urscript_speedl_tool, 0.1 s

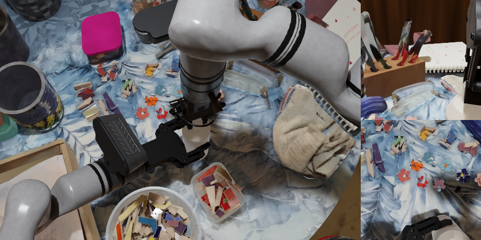R 28 621 231, 0 100 1, 93 0 36, 21. L 27 697 226, 76 42 49, 54 0 -84, 52. Camera 797, 0 94 35, 100 0 0

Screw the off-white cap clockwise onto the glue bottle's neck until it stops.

speedl(in_tool([0.000, 0.000, 0.000, 0.00, 0.00, 0.00]), a=5) # right
rq_move(255) # right
speedl(in_tool([0.000, 0.000, 0.000, 0.00, 0.00, 0.00]), a=5) # left
rq_move(74) # left
